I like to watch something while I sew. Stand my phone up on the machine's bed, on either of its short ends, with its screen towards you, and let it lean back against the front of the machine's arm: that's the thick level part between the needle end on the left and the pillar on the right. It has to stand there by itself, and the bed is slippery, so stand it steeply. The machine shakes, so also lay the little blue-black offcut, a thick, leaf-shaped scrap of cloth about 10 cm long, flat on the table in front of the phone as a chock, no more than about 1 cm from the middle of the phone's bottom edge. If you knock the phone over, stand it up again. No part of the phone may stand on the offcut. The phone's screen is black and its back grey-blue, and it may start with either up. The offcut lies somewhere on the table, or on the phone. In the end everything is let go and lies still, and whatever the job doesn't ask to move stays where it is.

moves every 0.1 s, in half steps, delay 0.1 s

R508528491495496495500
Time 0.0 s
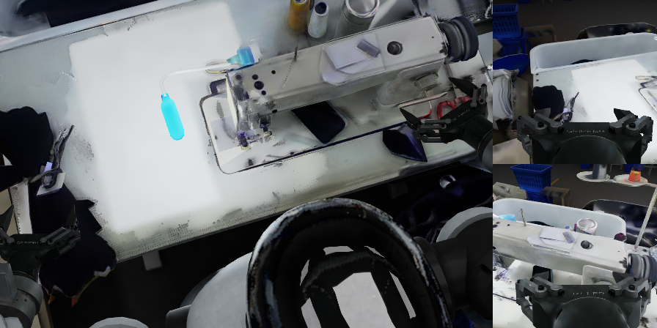C576 R574781354454557568582498557102e614742213 L415782309504561579600499496102e454733162

R515556483489492492500
R511544484491494494500
R513546484491492492492e541472512
R514560480488490490492e553466520
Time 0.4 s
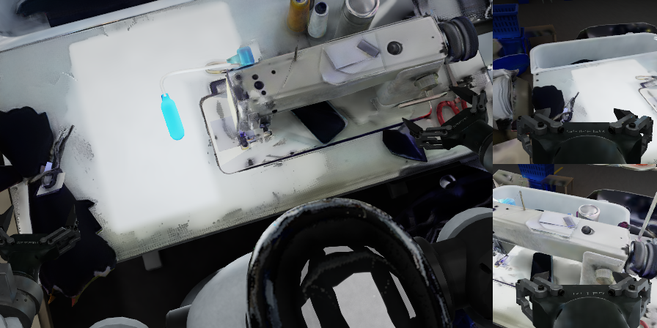C576 R576789352454562563580498560102e617739214 L415782309504561579600499496102e454733162

R519570477486490489495
R519566477487490492495
R519568477485490491500
R519570477486490489500e543478530
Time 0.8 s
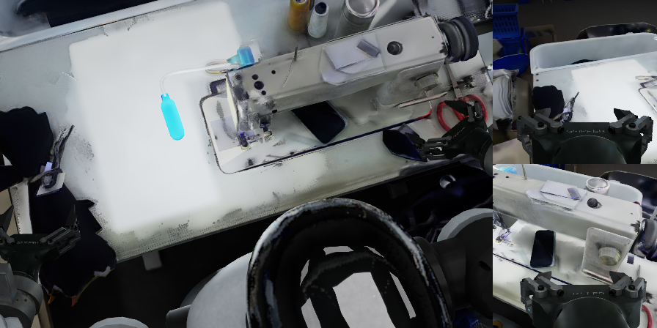C576 R579802348454571554575498566093e626734218 L415782309504561579600499496102e454733162

R519568477486490489495e542478534
R519570475486488489495
R518564479488490490500
R510538488493494495500
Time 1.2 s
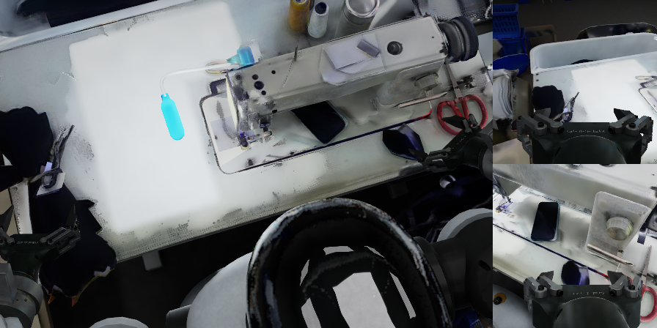C576 R583816343457579544570499572088e633731225 L415782309504561579600499496102e454733162

R508530489495496495500
R508532489493494495500
R508532491493494497500e523488527
R509526494494496497500e522486524
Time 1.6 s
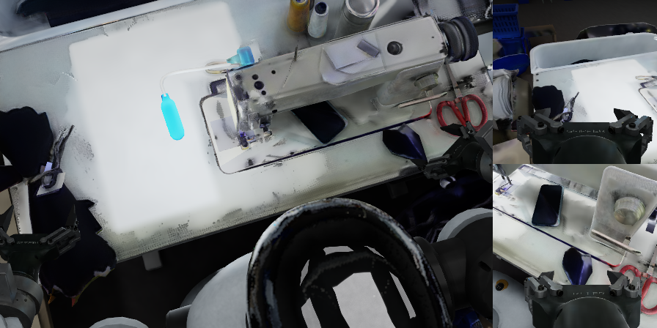C576 R585823341458582538567500574087e636731228 L415782309504561579600499496102e454733162

R507522493497496495500
R505518493
R503514494498498498500
R505512497
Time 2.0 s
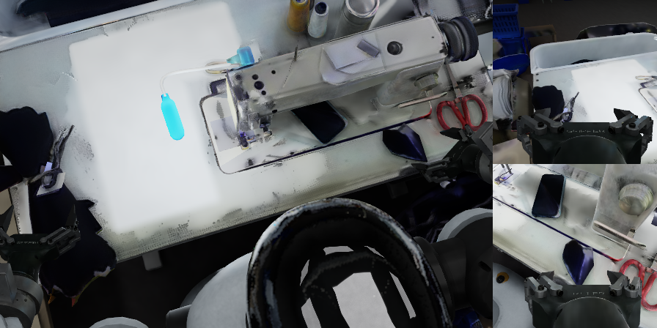C576 R586827339459584535565500576087e639729232 L415782309504561579600499496102e454733162

R504512499496498497500e515490517
R504512499e516488521
R505510497
R503506494
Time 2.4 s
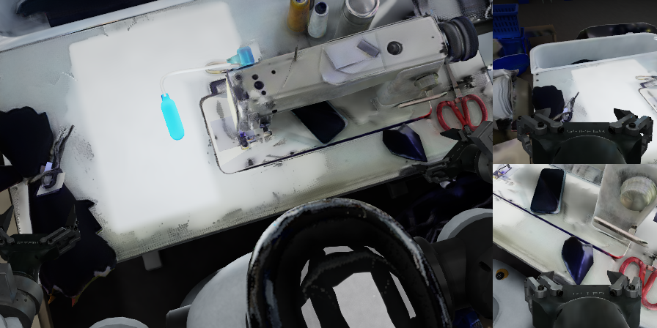C576 R587829339460585534565500576087e641728234 L415782309504561579600499496102e454733162

hold
hold
hold
R486512512500498500500
R471522523500496500500
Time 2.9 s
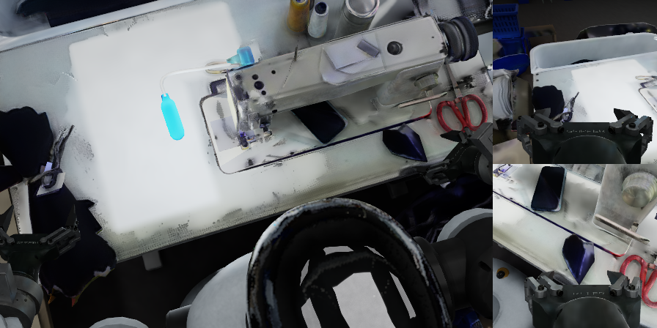C576 R587830339460585533565501576087e641729235 L415782309504561579600499496102e454733162

R469526527
R473524523
R478522518500498500500e506514534
R485518515e510506532
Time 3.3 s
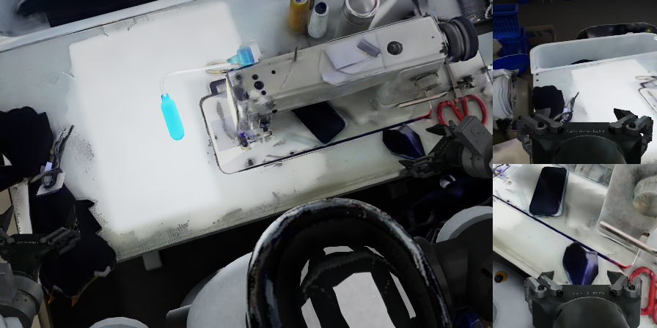C576 R581835343459585533563501577087e641734241 L415782309504561579600499496102e454733162

R490516510
R490512508
R491510506
R495508505
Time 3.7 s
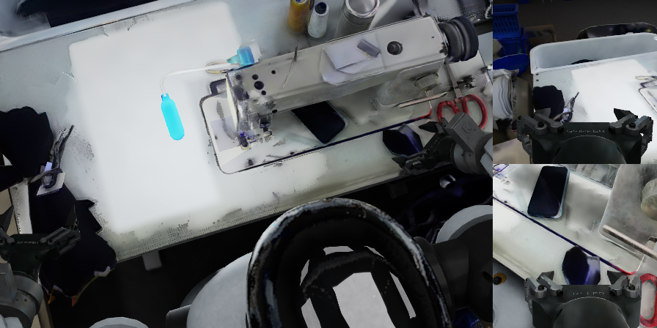C576 R578838345459585532562501578087e642735245 L415782309504561579600499496102e454733162

R497508504e507498518
R497510506e508496520
R495510505
R493508505
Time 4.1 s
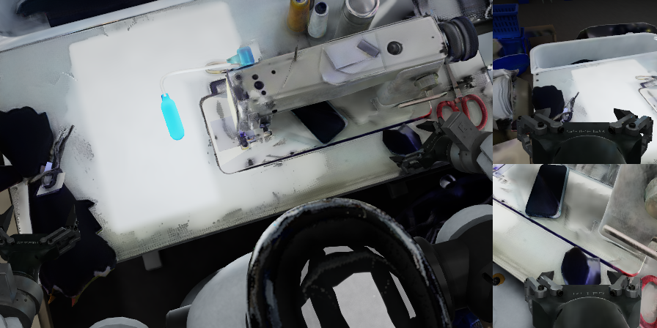C576 R578840346459585532563501578087e642735247 L415782309504561579600499496102e454733162

R497504504500498500464
R500502502500498498464
R500500502500500498474
R500500500500500500485
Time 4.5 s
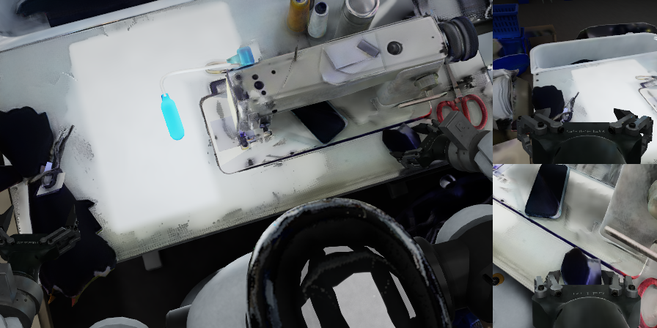C576 R577840347459585532562500578067e642736248 L415782309504561579600499496102e454733162

R500500500500500500485
R500500500500500500485
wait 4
R490476486500504500490
R480452474500508500490
R451460481500518502490
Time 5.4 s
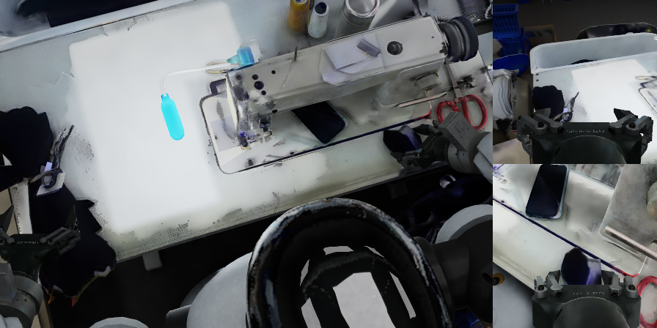C576 R577838345460586533564500577067e641736246 L415782309504561579600499496102e454733162

R432480493502528502490
R438490496501520504490e476528487
R443494498501518504490e525488541
R457500500500518498490
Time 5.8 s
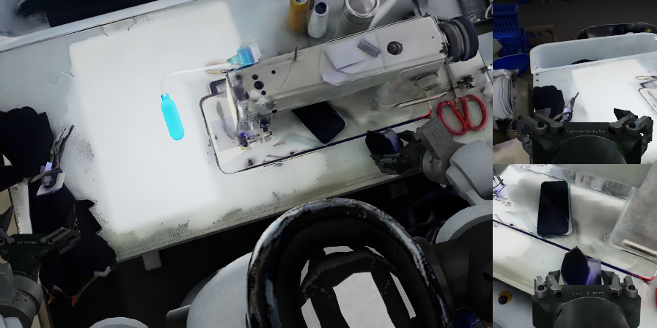C576 R566834344467585541578500562067e637740241 L415782309504561579600499496102e454733162

R453502491500512500490
R466500496500508500490
R478508498500506502490e509500528
R484514501e509500528
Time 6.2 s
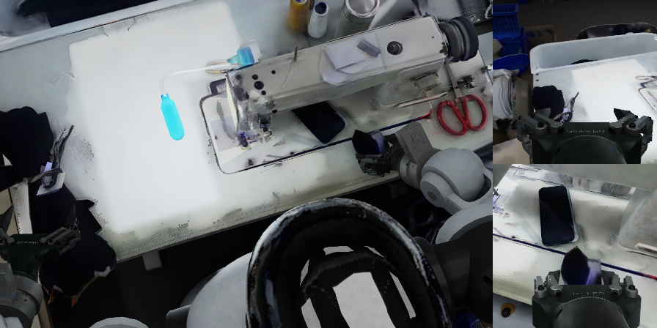C576 R560835343470585543582500557067e640740247 L415782309504561579600499496102e454733162

R490518498500502500490
R492514499
R492508500500504500490e513492531
R495508503e521484543
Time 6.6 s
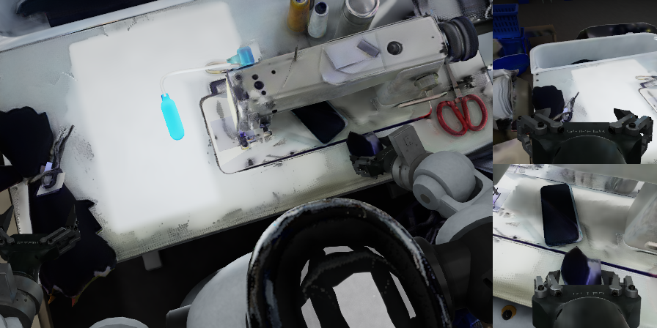C576 R557838343471585543584501554067e640740251 L415782309504561579600499496102e454733162

R500510502
R500514500
R498512500e513488531
R498506502500500500514e513488531
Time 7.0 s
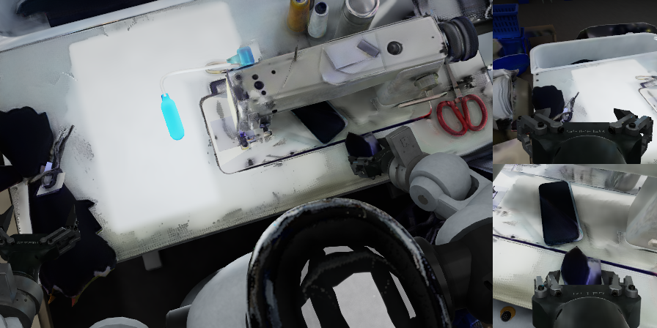C576 R557840343471585543584501554067e642739256 L415782309504561579600499496102e454733162

R502502500500498498513
R500500500500500500509
hold
hold
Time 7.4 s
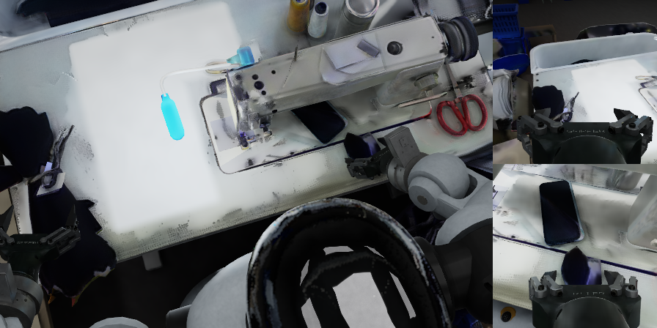C576 R557840343471586543584500555079e644737259 L415782309504561579600499496102e454733162

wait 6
R503470496
R503438493502498500500
R475448512511488506505e528456536
R454478526514482511505e517478550
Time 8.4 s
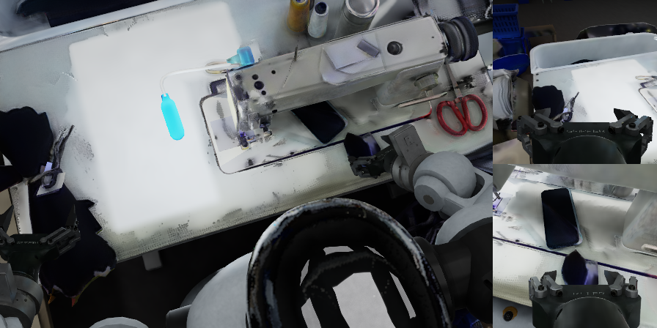C576 R555832344468583545582500557080e646733261 L415782309504561579600499496102e454733162

R459496525512484510500
R467502522509488508507
R474506520507490505506
R478506520507492505500
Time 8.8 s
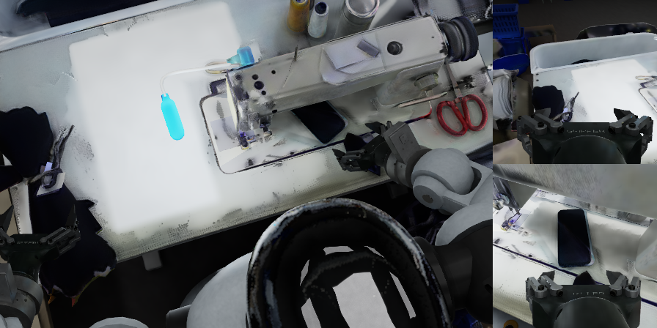C576 R548831348459578547576501565086e647732266 L415782309504561579600499496102e454733162

R481506513506494503500e498506520
R484506509504496503500e498504520
R488504508504496503500
R490504508
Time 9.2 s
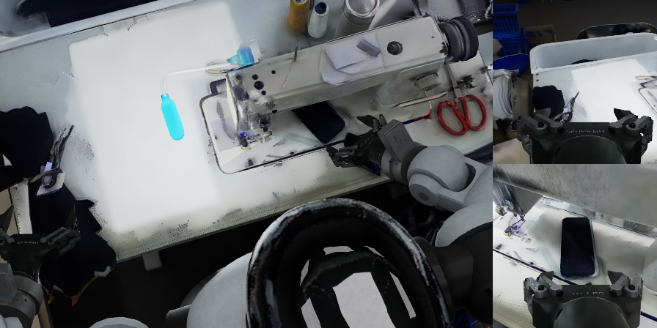C576 R544832350455575549573500568089e647734270 L415782309504561579600499496102e454733162

R491504506502496502500
R489502506504496503500
R490504508504496503500
R491502504
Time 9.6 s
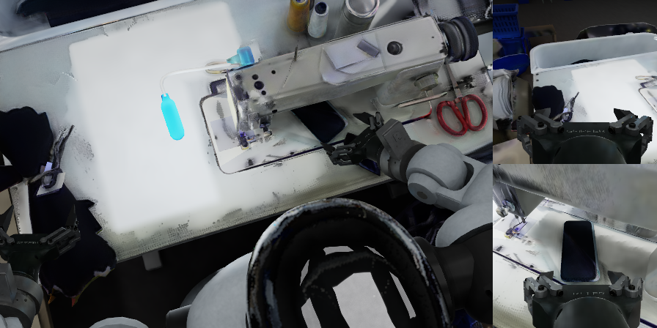C576 R542832352453573549572500570089e646735270 L415782309504561579600499496102e454733162

hold
hold
hold
R487508514
R474514528
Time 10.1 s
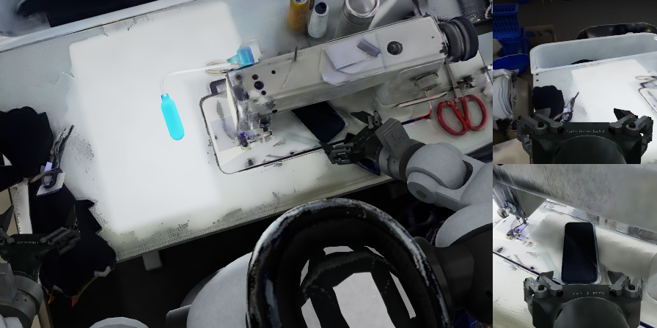C576 R541833353452573549571500570089e645736271 L415782309504561579600499496102e454733162

R471516533
R474516530
R481516523
R486514518
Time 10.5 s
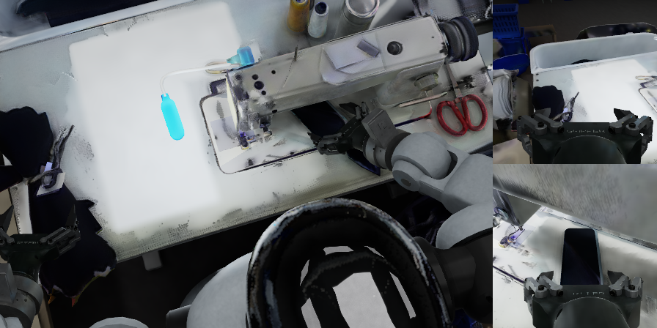C576 R536836358452572549571500570089e640743273 L415782309504561579600499496102e454733162

R490514512
R490512510e494506519
R493510507e496502522
R499504508
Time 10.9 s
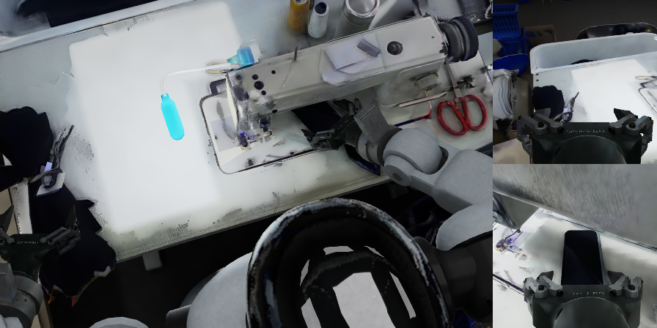C576 R533838361451573549571501570089e638747275 L415782309504561579600499496102e454733162

R499506506
R497508506
R495510507
R495508505
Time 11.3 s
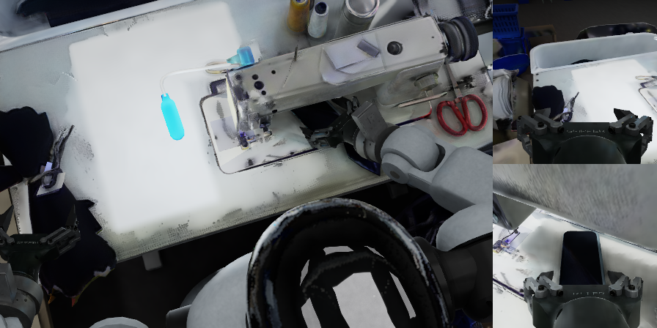C576 R533839362452572549571500570089e637747277 L415782309504561579600499496102e454733162

R498504502500500498470e501498514
R500502498500500498470e504494513
R502500500500500500478
R500500500500500500486
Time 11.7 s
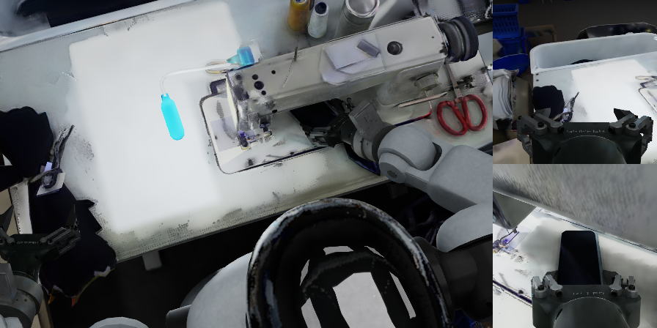C576 R532840362452573549571500570074e637747278 L415782309504561579600499496102e454733162

R502500500500500500485
R502500500500500500485
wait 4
R508472489503494496490
R515446476506488491490
R523444462509480485490
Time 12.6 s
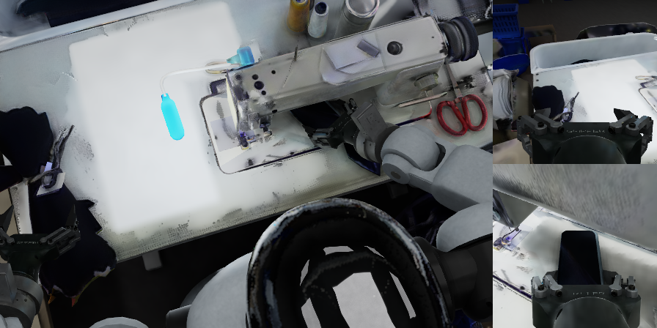C576 R534837361452573548569498572074e639744279 L415782309504561579600499496102e454733162

R526456450512474482490
R520478461507482487490
R515480466507482487490
R520476467512476480490
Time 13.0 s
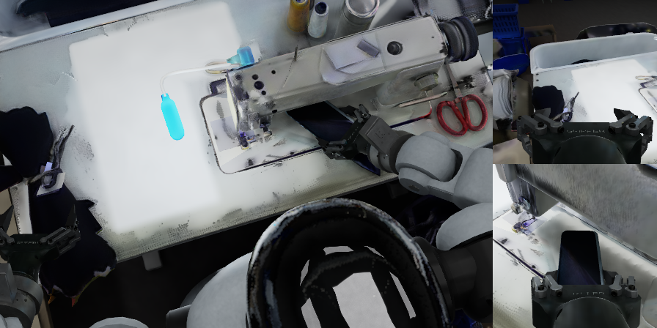C576 R539830353454575546557486581074e646733281 L415782309504561579600499496102e454733162

R518476467512472478490
R511478472512472480490e515452527
R510478479512472478490e511460529
R509478485514472478490
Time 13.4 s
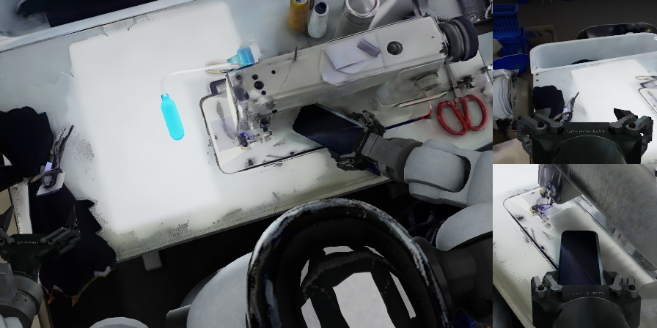C576 R543827347457579545537471588074e650724285 L415782309504561579600499496102e454733162

R504478491514472480490
R506482491512472478490
R503482494512472478490
R501482496512472480490
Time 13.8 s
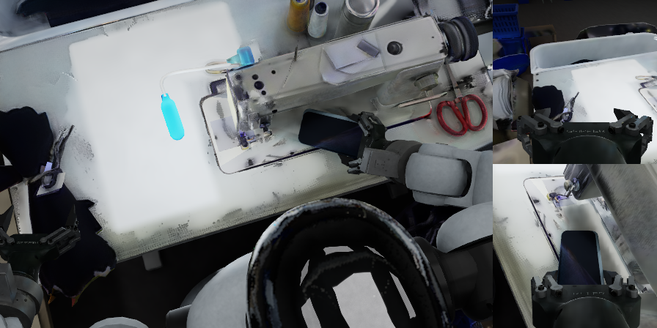C576 R545824344461581544513458590074e651719288 L415782309504561579600499496102e454733162

R502482498512472480490
R504484499514474480490
R502484498514474480490
R503486496512472478490
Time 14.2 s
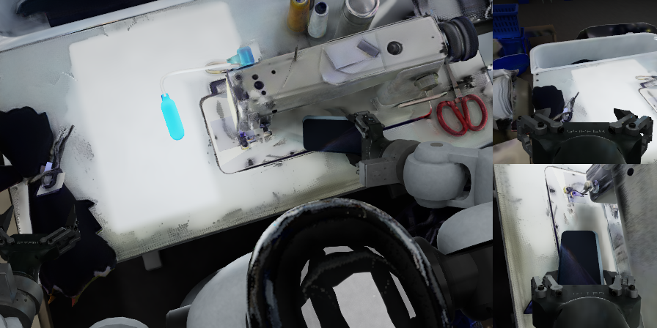C576 R546821343465583544487449585074e651717290 L415782309504561579600499496102e454733162

R504484501513474476490
R502484500514476478490e497540453
R501486496512478482490
R502486500512474480490
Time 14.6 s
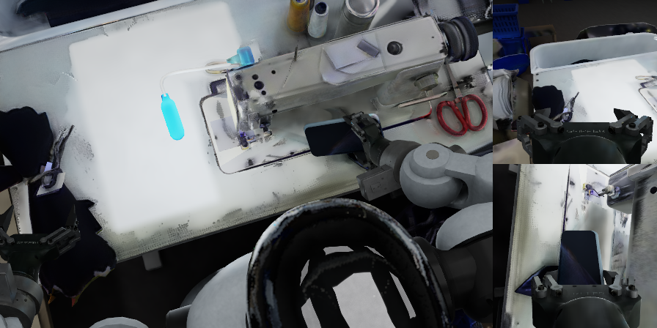C576 R548819343470584545461446575074e651721285 L415782309504561579600499496102e454733162

R499484504514474480490
R499486504514472480490e498506500
R500488502512472480490e497510493
R500488502512474480490
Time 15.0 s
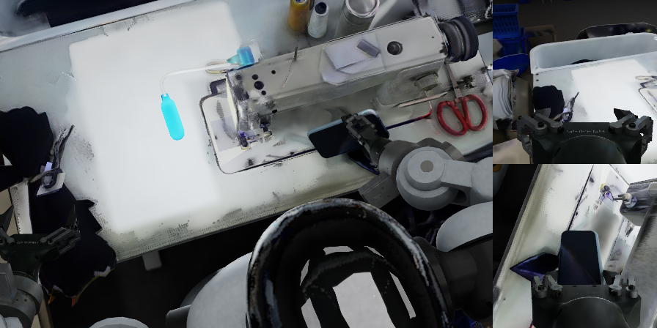C576 R550817343474584547438448559074e651720287 L415782309504561579600499496102e454733162

R497486506512474480490
R497486506512474480490
R497486507514472482490
R495488507514472482490e498510491
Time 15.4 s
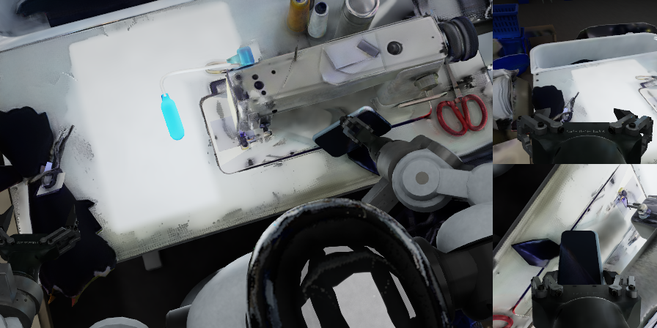C576 R551815344478584550419456538074e650721288 L415782309504561579600499496102e454733162

R500490510514474478490e496516489
R499492508512474480490
R496490509512474480490
R498490512514474480490
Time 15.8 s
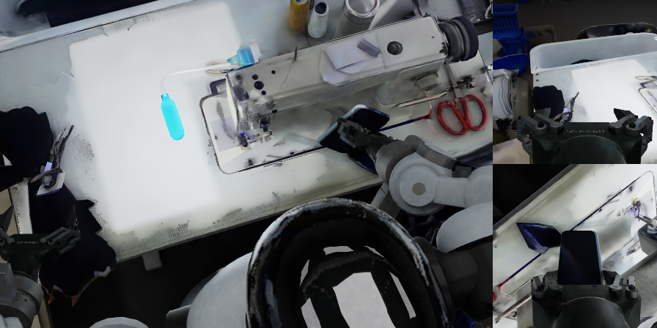C576 R552814346481582553408466519074e650723287 L415782309504561579600499496102e454733162

R496490511514472482490
R498492512512472480490
R501492516512474478490
R499492516514474480490
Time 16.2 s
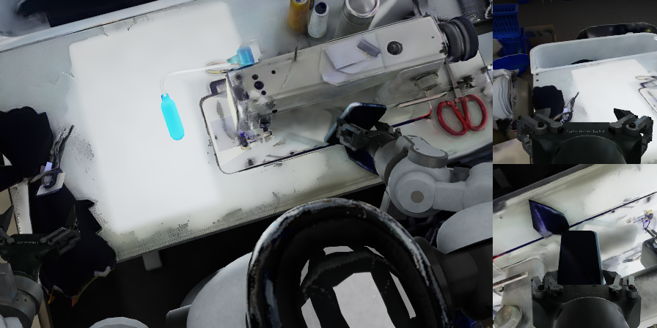C576 R552812349482580557402481497074e650722289 L415782309504561579600499496102e454733162

R497494518514474480490
R499496518512474478490
R496506520509482485490
R492516519505490495490
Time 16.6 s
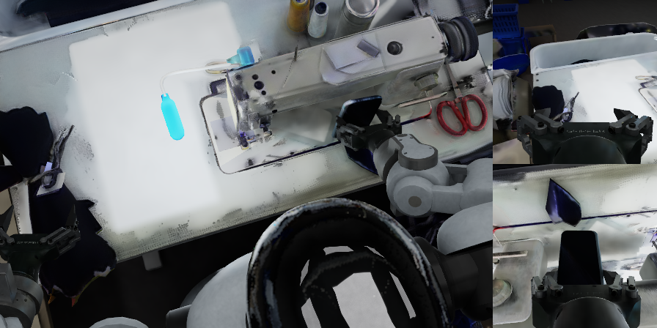C576 R552812353483578561403498476074e649723290 L415782309504561579600499496102e454733162

R495518517503494496490
R495512515
R493508513504498499490
R494508511504496499490
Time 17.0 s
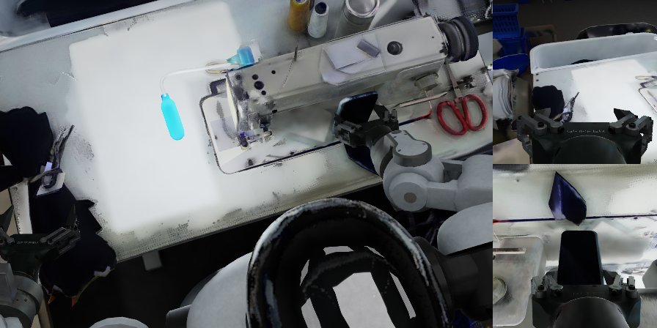C576 R552815355483577561404501473074e648725291 L415782309504561579600499496102e454733162

R495510507
R496508509502496498490
R494506511
R497504507
